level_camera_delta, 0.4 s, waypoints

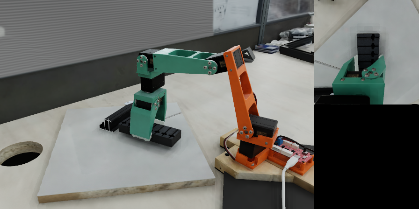R -17 258 463, 1 100 2, -52 2 -85, 37. Camera 298, 0 42 91, 100 1 0

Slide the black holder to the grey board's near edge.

R521499498500499500483
